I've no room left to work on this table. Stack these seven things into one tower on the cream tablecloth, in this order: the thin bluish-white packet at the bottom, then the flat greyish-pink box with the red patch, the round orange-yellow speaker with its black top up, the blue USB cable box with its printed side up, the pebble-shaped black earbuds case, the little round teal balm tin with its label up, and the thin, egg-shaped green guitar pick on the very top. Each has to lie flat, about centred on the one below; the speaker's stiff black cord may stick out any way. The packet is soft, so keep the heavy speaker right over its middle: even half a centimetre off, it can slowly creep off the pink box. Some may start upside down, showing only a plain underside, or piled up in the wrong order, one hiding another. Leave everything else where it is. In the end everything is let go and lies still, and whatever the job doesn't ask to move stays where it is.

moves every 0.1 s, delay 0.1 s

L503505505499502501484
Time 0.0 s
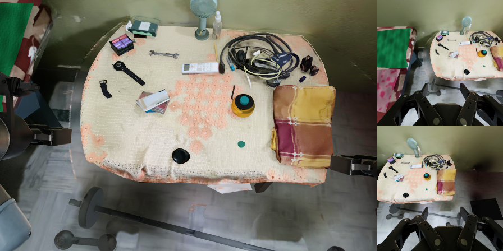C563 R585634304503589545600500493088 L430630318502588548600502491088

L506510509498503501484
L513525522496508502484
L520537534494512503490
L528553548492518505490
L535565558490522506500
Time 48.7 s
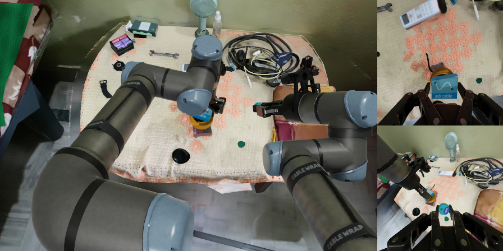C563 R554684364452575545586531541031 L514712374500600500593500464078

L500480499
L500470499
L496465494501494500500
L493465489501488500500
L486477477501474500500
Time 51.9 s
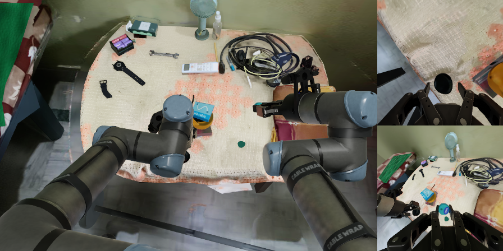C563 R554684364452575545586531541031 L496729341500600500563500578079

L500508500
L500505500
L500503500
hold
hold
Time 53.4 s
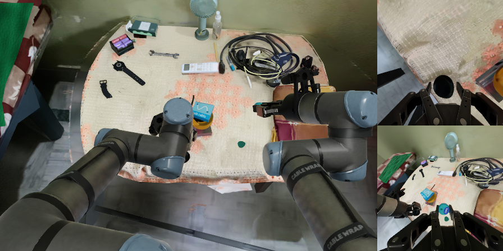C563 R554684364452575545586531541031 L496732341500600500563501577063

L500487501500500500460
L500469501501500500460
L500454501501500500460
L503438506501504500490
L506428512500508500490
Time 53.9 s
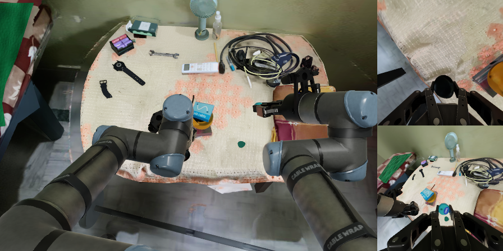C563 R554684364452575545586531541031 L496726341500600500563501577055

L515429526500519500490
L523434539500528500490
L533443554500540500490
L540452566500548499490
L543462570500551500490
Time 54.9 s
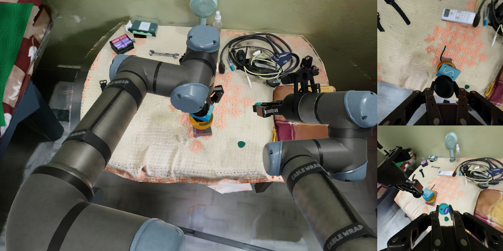C563 R554684364452575545586531541031 L511698370500600500598500517055

L508503511500508500490
L504503505500504500490
L502501502
hold
hold
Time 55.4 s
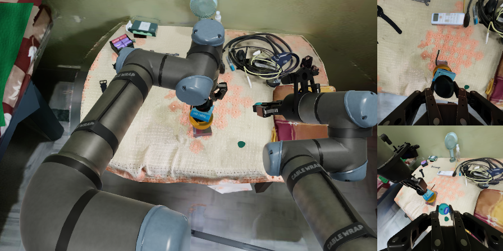C563 R554684364452575545586531541031 L514699374500600500600500507055

hold
L501502501
L501505501
L501511501
L501516501
L501520500
L501521500
L500517499
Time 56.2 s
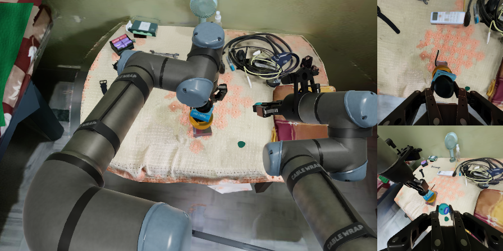C563 R554684364452575545586531541031 L514701374500600500600500507055

L500514499
L500509499
L500506499
L500503500
hold
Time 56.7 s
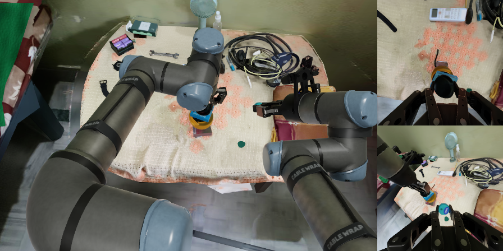C563 R554684364452575545586531541031 L514706374500600500600500507055

hold
hold
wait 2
L500500500500500500514
L500500500500500500514
L500500500500500500514
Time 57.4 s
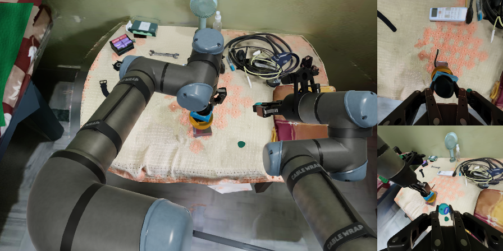C563 R554684364452575545586531541031 L514706374500600500600500507055

L500500500500500500514
L500495500500500500514
L500490500
L500478500
L500465500
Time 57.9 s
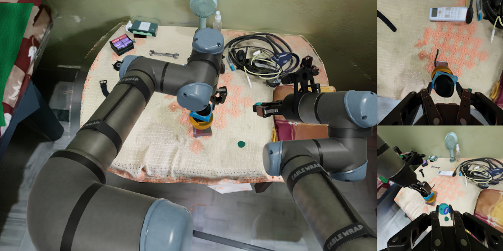C563 R554684364452575545586531541031 L514706374500600500600500507068

L495451497501500500500
L490442493502501500500
L476438485505501500500
L463437477507502500500
L447438468509503500500
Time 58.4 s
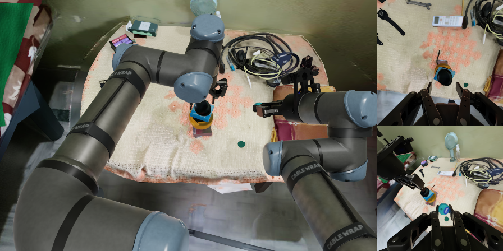C563 R554684364452575545586531541031 L512692373500600501600500507068

L436441460511504500500
R493501502497502498490 L428443455512504500500
R487501505494503496490 L424444452513504500500
R468503510486508490490 L422445451513504500500
R451502516480511485490 L422446450513504500500
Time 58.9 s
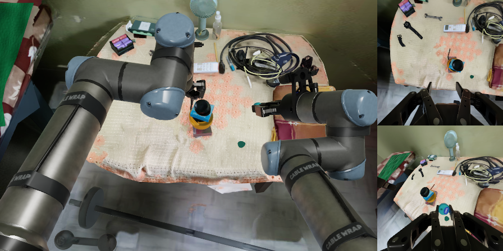C563 R553685364453576544587531540031 L496676362500599511600500503068

R430504521471516479490 L421446450514504500500
R414504525465520474490 L422446449514504500500
R409508526463522473490 L422446449514505500500
R408509525463522472490 L422446449514505500500
R423511520469518476490 L422447449514505500500
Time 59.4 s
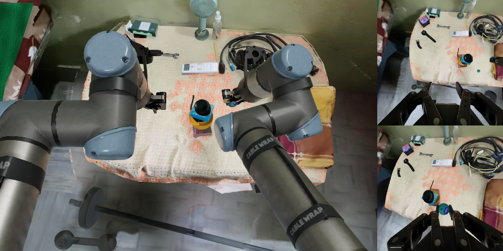C563 R532687371478595523597519516031 L470658345500597526600500499068

R437514515475514480490 L422447448513504500500
R458514509484509487490 L422447448513504500500
R474514505490506492490 L422447448513504501500
R486510503495503495490 L428450452513504501500
R493507501497502498490 L433453455512504501500
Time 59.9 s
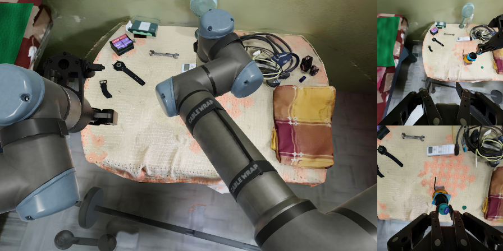C563 R515690375498600502600502500031 L449643331502593538600501494068

R496504501 L447463464510503501500
R498502501 L459471472508502500500
L474480482505502500500
L485487489503501500500
L492492494
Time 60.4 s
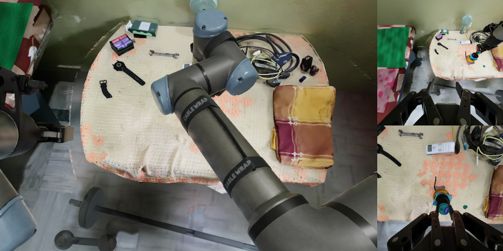C563 R514692375500600500600500498031 L432632319502588547600502491068

L497496497
L499497498
L500498499
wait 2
R500503499
R500505500
R500511500
R500517500
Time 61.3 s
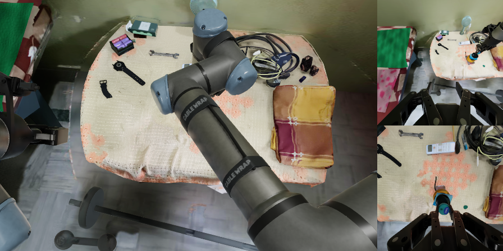C563 R513692375500600500600500498031 L430630318503588548600502491068

R500520500
R500521500
R500518500
R500514499
R500510499
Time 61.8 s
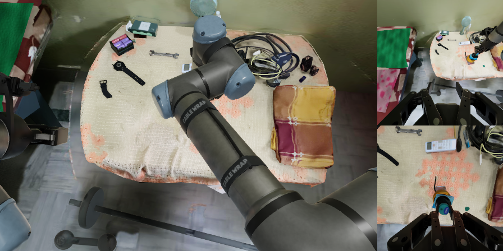C563 R513697376500600500600500498031 L430630318503588548600502491068

R500506499
R500504499
R500502499
hold
hold
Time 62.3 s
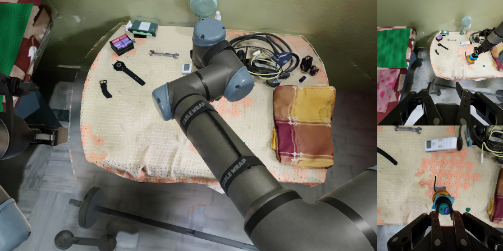C563 R513699375500600500600500498031 L430630318503588548600502491068

hold
hold
R501499501500500500515
R501499501500500500515
R501499501500500500515
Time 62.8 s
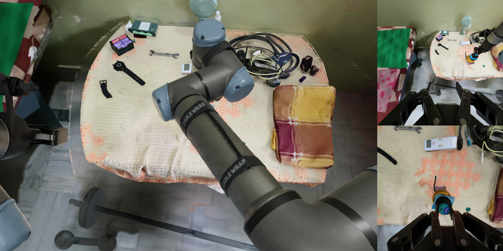C563 R513700375500600500600500498031 L430630318503588548600502491068

R501499501500500500515
R500495501501500500510
R500492501
R500482500
R500471500
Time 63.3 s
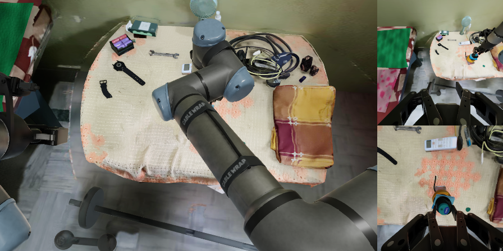C563 R513699375500600499600500498046 L430630318503588548600502491068

R505468497500505500500
R510468494500509500500
R523483486500521500500
R535498479500531500500
R547518470500543500500
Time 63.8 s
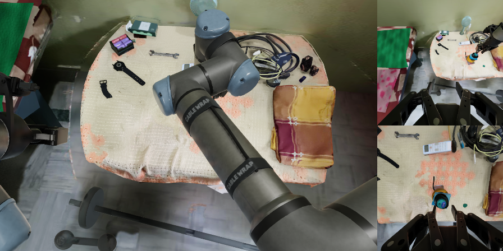C563 R516692374500600500600500490046 L430630318502588548600502491068

R556533465500551500500
R562543461500557500500
R565549458500560500500
R564555459500559500500
R561559460500557500500
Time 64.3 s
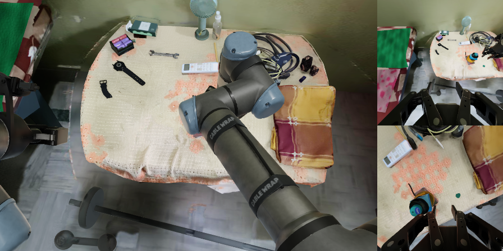C563 R532701365500600499581500442046 L430630318502588548600502491068

R551561466500547500500
R541562472500538500500
R528554481501526500500
R517546488500516500500
R510532493500509500500
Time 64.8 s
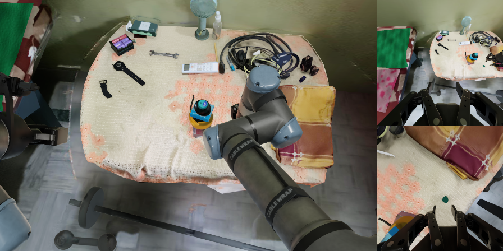C563 R547719356500600500547500412046 L430630318502588548600502491068

R505520496500504500500
R503511498
R501506499
R501503499
R501502499
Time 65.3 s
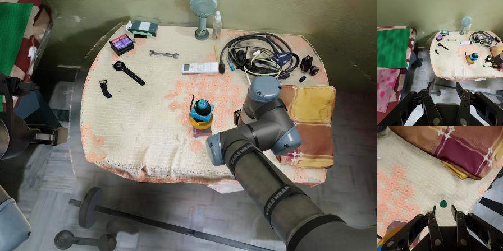C563 R549725355500600500542500409046 L430630318503588548600502491068

hold
hold
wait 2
R500503500500501500486
R499506500500501500486
R499512500500501500486
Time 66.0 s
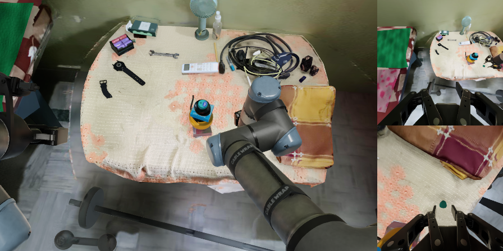C563 R549726354500600500542500409046 L430630318503588548600502491068

R499517499
R499519499
R499520499
R499515500
R499511500
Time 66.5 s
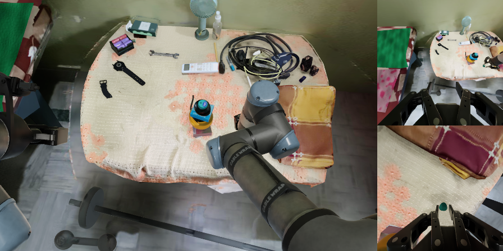C563 R549730354500600500541500409032 L430630318503588548600502491068

R499507500
R499504500
R499502500
hold
hold
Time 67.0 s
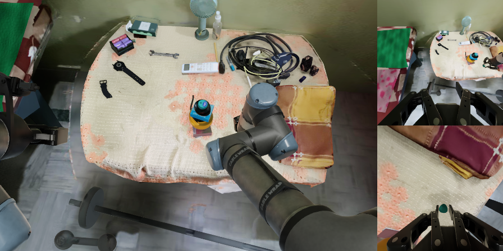C563 R549732354500600500541500409032 L430630318503588548600502491068

hold
hold
hold
hold
R499499500
hold
hold
hold
hold
hold
hold
hold
R500498500
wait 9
R500500501500500500468
R500500500500500500468
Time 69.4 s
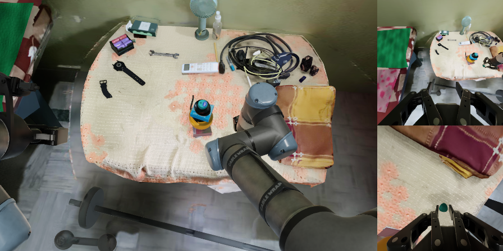C563 R549732354500600500541500409032 L430630318503588548600502491068

R501500500500500500468
hold
R501500500500500500482
hold
hold
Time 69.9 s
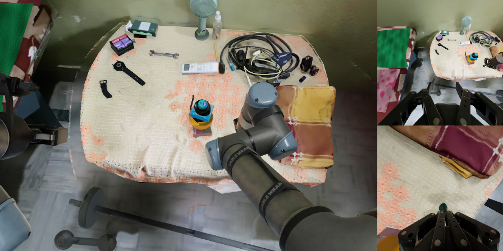C563 R549732354500600500541500409000 L430630318503588548600502491068

hold
R500501499500500500532
R500501499500500500532
R500501500500500500532
R499500500500500500532
